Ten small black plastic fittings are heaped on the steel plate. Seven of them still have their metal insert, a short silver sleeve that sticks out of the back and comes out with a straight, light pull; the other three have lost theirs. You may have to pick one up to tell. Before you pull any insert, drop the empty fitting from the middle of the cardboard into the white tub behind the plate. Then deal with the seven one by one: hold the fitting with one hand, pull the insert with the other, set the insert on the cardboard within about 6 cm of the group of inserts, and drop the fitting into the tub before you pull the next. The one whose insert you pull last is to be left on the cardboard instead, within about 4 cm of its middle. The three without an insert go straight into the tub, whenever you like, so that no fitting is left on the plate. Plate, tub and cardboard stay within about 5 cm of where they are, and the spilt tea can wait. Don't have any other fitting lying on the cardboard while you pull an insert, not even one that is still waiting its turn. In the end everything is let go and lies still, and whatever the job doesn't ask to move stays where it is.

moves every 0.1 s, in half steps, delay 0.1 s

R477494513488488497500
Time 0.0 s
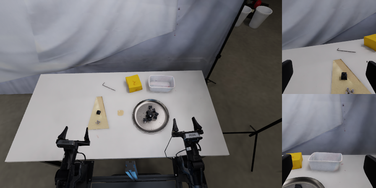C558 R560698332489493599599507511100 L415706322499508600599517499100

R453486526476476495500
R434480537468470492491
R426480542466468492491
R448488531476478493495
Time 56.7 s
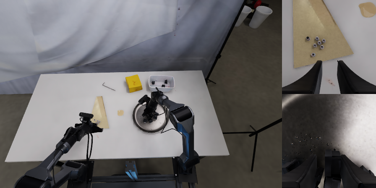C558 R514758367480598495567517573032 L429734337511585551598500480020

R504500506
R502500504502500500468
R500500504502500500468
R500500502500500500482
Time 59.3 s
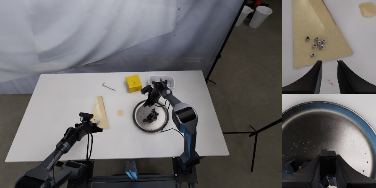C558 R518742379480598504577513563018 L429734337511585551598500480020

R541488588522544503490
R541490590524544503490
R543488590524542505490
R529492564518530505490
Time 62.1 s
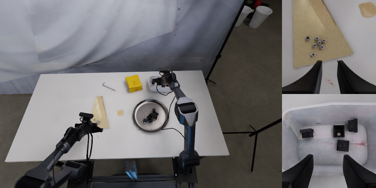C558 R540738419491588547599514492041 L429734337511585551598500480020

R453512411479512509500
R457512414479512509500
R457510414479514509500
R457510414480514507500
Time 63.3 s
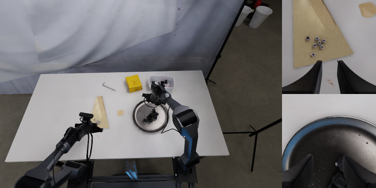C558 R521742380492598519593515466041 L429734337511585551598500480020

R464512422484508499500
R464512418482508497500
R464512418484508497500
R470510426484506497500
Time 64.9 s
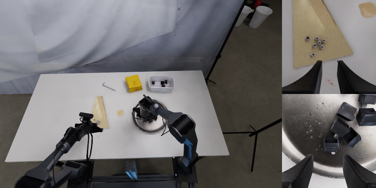C558 R507746352498600503590503456041 L429734337511585551598500480020

R494506470494500498500
R495504476
R497502482
R499502486
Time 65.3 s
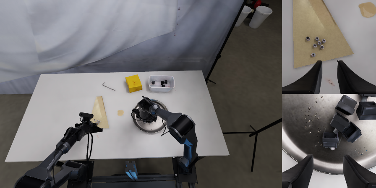C558 R506746350499600502590502456041 L429734337511585551598500480020

R501502486
R501502488
R501502490
R500502492
R500502496
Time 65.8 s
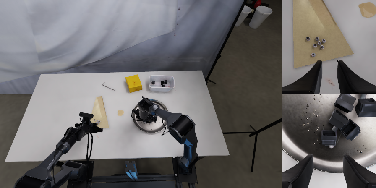C558 R506746349499600501590501456041 L429734337511585551598500480020

hold
hold
hold
R500524502
R500546504
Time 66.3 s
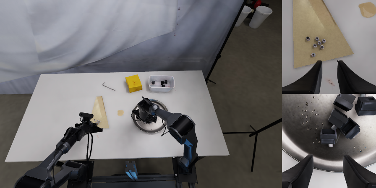C558 R507747348499600500590501457041 L429734337511585551598500480020

R498564506
R495572510
R495558510
R495544510
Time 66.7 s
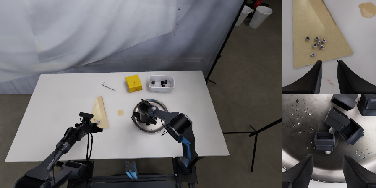C558 R507755347501600499590499456041 L429734337511585551598500480020

R496526508
R496516508
R499510514 L518498509506506498500
R503508522 L535498516512514497500
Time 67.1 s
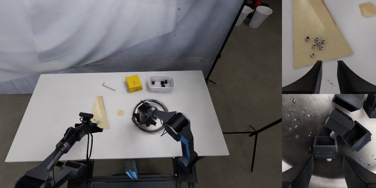C558 R507758348500600499590500456041 L429734337511585552598500480020

R506506528 L551498525516518495500
R508504534 L557502525516520495500
R510502537 L559510523512520495500
R510502537 L559512521512520495500
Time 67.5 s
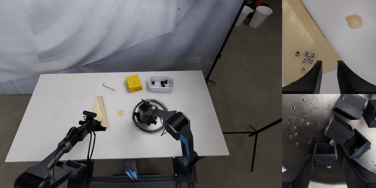C558 R508759350500600500590500456041 L436732341518579558596499471020

R506504528 L563512523512520495500
R503504518 L563510523514518495500
R501504512 L565510525514518495500
R501504510 L567508528516518493500
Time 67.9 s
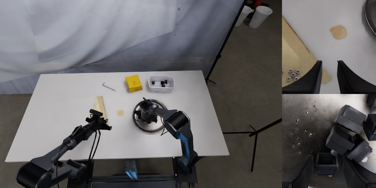C558 R509759353499600500590501456041 L446732346527573562592499461020

R501504510 L569506530516518493500
R501502510 L570502532517516491500
R500502506500500500460 L570500532517516489500
R500500504500500500460 L572498532517516489500
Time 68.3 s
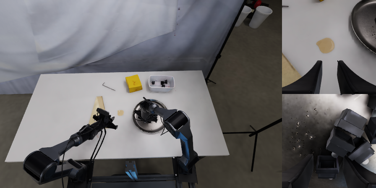C558 R509759354499600500590501457034 L456733350535567566589499454020

R500500502500500500473 L573498530517516489500
R500500500500500500475 L573498530517516489500
R500470500500500500475 L573500528517514489500
R500440502500502502475 L571500528519514489500
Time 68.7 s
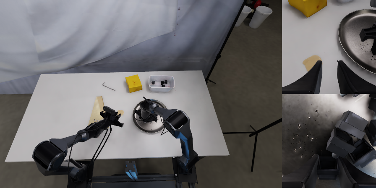C558 R509759355499600500590501457026 L467733356544559568585499447020

R500440502 L553502519515510491500
R503438522499510516490 L551500521515508491500
R504444538497516528490 L557500523515508489500
R505446554496520538490 L563500525517510489500
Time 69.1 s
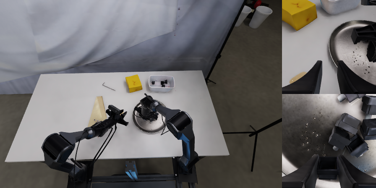C558 R509751357495600500589504454026 L476733360550550570582499442020

R503448560498520542490 L563498525517510487500
R503450564502518544490 L559500523517508489500
R501452564504518544490 L557500521515508489500
R499454562508516542490 L553500517515508489500
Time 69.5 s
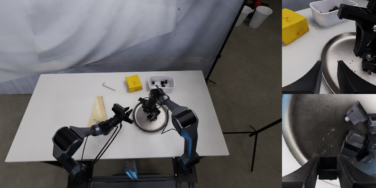C558 R511744367473596499579522443026 L485732364556541572579499439020

R499456560510514541490 L549500517515506489500
R497460554510512535490 L545500514515506489500
R497464554512512531490 L543500514513506491500
R497470550511510527490 L539502512513506491500
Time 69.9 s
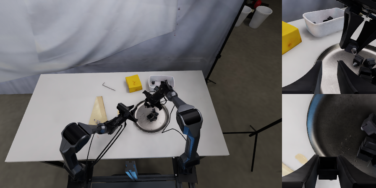C558 R511738375454588505568539437026 L493732368561532573577499436020

R500474544511508523490 L537502512510506493500
R498482532507506514490 L536502508510504493500
R497490518506504506490 L534502508510504493500
R497494510 L532502506510504493500
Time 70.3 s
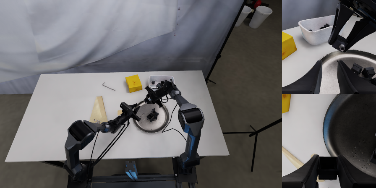C558 R511735381444583510560548436026 L498732370563525573576499435020

R498496508 L528502505508504492500
R498496508 L520502503506504494500
R498496508 L518502503506502494500
R498496506 L520504501506502494500
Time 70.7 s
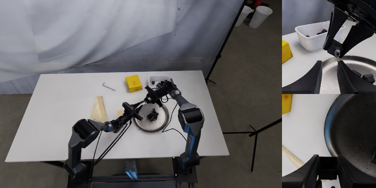C558 R511735381444582510560548436026 L501732372565520574575499434020

R498498504 L518504499504504496500
L518504501504504496500
L518504501506504496500
L516504501506502496500
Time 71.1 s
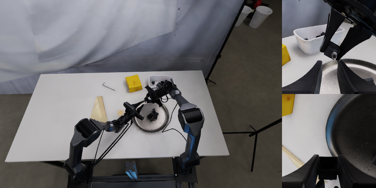C558 R511735382444582511559549436026 L503732373566517574575499434020

L512504497
L510504495
L508504494
L506504496
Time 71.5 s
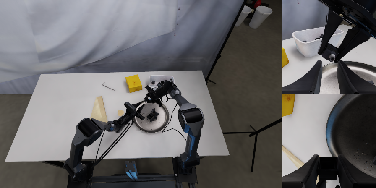C558 R511735382444582512559549436026 L504732373566514574574500433020

L504504496
L502502498
hold
hold
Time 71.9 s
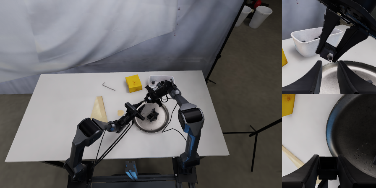C558 R511735382444582512559549436026 L505732373567514573574500433020

hold
L508502508
L517504515500496500500
L521506519
L521508521
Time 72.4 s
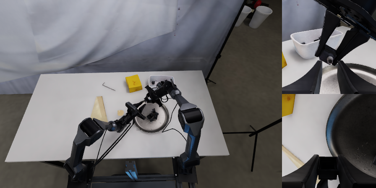C558 R511735382444582512559549436026 L507732374566512574575500433020

L517512521
L515514521
L509512513
L504512506
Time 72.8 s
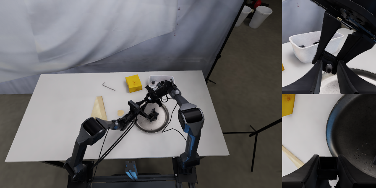C558 R511735382444582512559549436026 L510732377566512575575500434020

L500510502
L498510502
L498510502496498504480
L498510500496500504480
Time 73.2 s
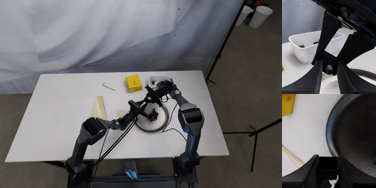C558 R511735382444582512559549436026 L510732378565512575575500434014

L500508500498500502492
L500506500498500502494
L494506494498500502494
L491504489498500502494
L489504487
L485504483
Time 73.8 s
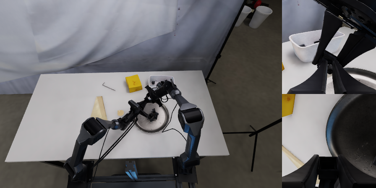C558 R511735382444582512559549436026 L510733378565513575576500434006

L483502481
L483502479
L487502483
L495490490
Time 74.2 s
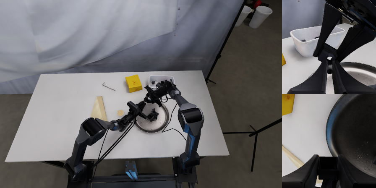C558 R511735382444582511560549437026 L508735376565516575576500435006

L498482496
L500480496504500496494
L500478496504500496494
L498478496504500496494
L498482498
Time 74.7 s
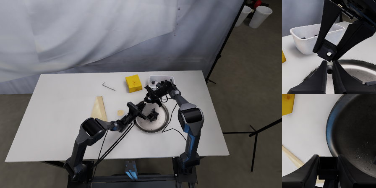C558 R511735382444582511560549436026 L508735375565516575576500434006

L498488498
L500494500
hold
hold
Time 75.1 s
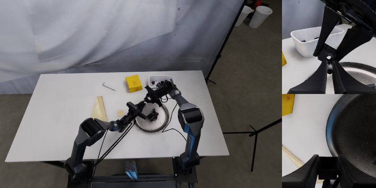C558 R511735382444582511559549436026 L508733375565515575576500435007

hold
hold
L473504485494498506494
L448506469487496511494
L438508467483496513494
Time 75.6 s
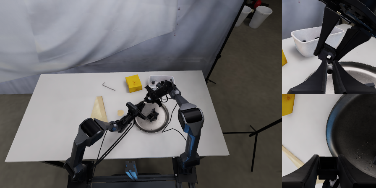C558 R511735382444582511559549436026 L506733373565516575576500435007

R521500521508500492490 L433518476477494519494
R542502544517500483490 L429526488471492522494
R551502553519500479490 L434528494471492522494
R561506561521502473490 L432530492469490522494
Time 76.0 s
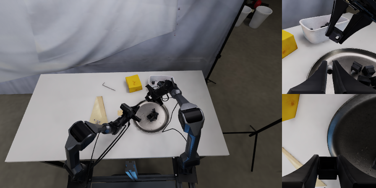C558 R514734386447583515561550439026 L496733369560529574578500437007

R563512563520502471490 L430532490467490522494
R559516559517502473490 L432530490469490520494
R561514561517502473490 L428532490467490520494
R563514565520502471490 L427532488467490522494
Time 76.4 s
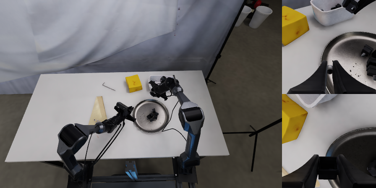C558 R523734395459588525568548444026 L486736367552546572581499441007

R561512563519500473490 L431530486469490520494
R563512565520500471490 L429532486467488520494
R564512568520500471490 L427532486465486520494
R561512563518500471490 L429530486467486520494
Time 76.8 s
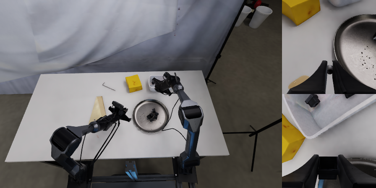C558 R532734405471589535574544449026 L475739365543561566584499446007

R563512565518502471490 L431524488467486520494
R564510568518502471490 L430518492469486518494
R561510565517500473490 L434516494471486516494
R550518573515500477490 L426518492467486516494
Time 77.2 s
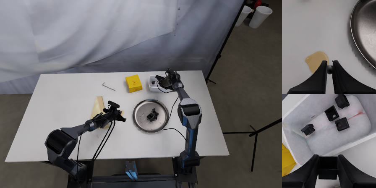C558 R541735415484589543580537453026 L465742363531576557588499453007

R542528578513500479490 L423520488461484516494
R527526560509500484490 L440514491467488512494
R513536557505500490490 L439516489465486514494
R503540560504500494490 L431518486461482516494
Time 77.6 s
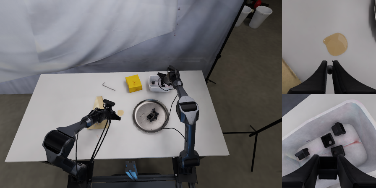C558 R547738426492587549583532455026 L455745362522586545591498460007

R502534544 L417524484455480520494
R503526518 L411530481449478519494
R504518502496500498514 L411534477447478519494
R504510498498500498510 L413532477447478517494
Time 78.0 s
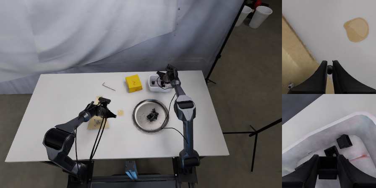C558 R547742433493586551583533456026 L444746360511595528595498469007

R503494472496498496508 L429538478455482516494
R505482444494496494500 L445544481465486512494
R504466428494494492500 L457550484472488508494
R499466450500494492500 L469538488480492507494
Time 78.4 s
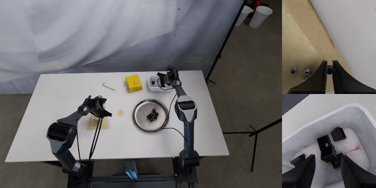C558 R548741427494588547584530455036 L435751358504600509597499478007

R489482447499486486500 L478534491486494505494
R479502437493480480500 L486534493490496503494
R474512427489476477500 L486536495492496504494
R470514422489472475500 L488528495494498504494
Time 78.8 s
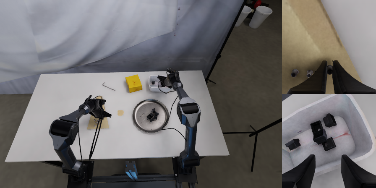C558 R548738417497589545588523458036 L433756358502600504598499479007

R472514418489470473500 L488520495496498504494
R476512425491472476500 L488516493494498504494
R476510425493470476500 L486514491494498504494
R474512423493468474500 L486514491494498504494
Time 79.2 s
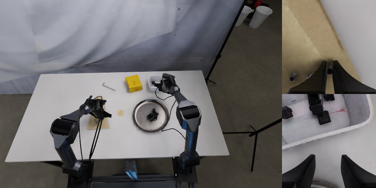C558 R544740404503592538595510470036 L433757358502600505598499480007

R478510433493470478500 L486512491494498504494
R476512433493466478500 L488510491494496502514
R474512427493464476500 L492508494496498502509
R479512437495468478500 L496504494496498502505
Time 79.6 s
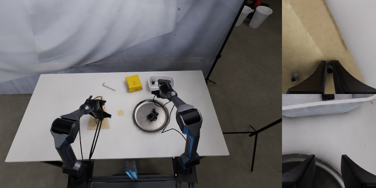C558 R541741392508593535599497484036 L432758358501600503598499480013

R478512433495466478500 L499476490500500500500
R476512429495462478500 L499448488
R481510441497468482500 L501446490
R479510443497468482500 L497440474516500497506
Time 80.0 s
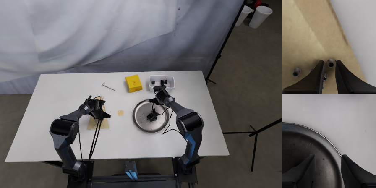C558 R538742380513593533599486502036 L431756356501600502598500481015

R479510441497466480500 L496436460530500496506
R483510447497468482500 L496440458532500494500
R479512439497462480500 L498440460540502492500
R480512431497458478500 L500438460547502490500
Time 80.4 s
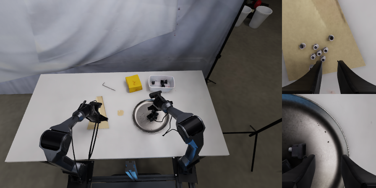C558 R536743371516593534596477517036 L430748348502599512598500482020

R485510447497466482500 L501450474538502492500
R485510451499466484500 L503452476538502492500
R484508455499468486500 L505454478540504492500
R488508455499470486500 L505456478538504492500
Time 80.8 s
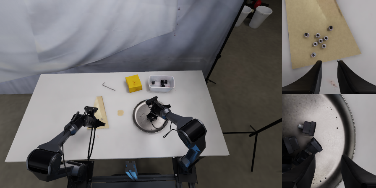C558 R533744363518592535589469534036 L429741341506595531598500482020

R486508459499472488500 L505462484532502492500
R488508465499474488500 L507466490528502494500
R490508469499476490500 L506468492526502493500
R491508476501478490500 L508472496522502495500
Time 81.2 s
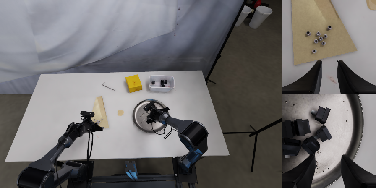C558 R532745356519591537582465545036 L428737337509589545598500481020

R493506478500482492500 L508478502516502497500
R493506480500482492500 L508482506512502497500
R493506480500482494500 L508484508508502496500
R493506480500482494500 L508486508508504498500
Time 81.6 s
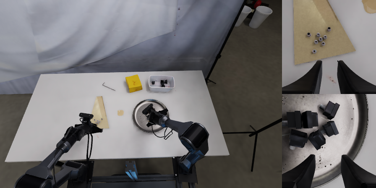C558 R531745353519590538577462552036 L428735336509587549598500481020

R495506482500486494500 L508486508508502498500
R495506488491448476500 L508486508508502498500
R496504492482408459500 L506488506506502498500
R498504494484420463500 L504492504
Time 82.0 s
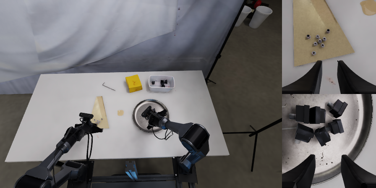C558 R530746351519590539565458563036 L429735337510586551598500481020

R500504496491450477500 L502496502
R498504496496482492500 L502496502
R498504496498492496500
R498504496498494498500
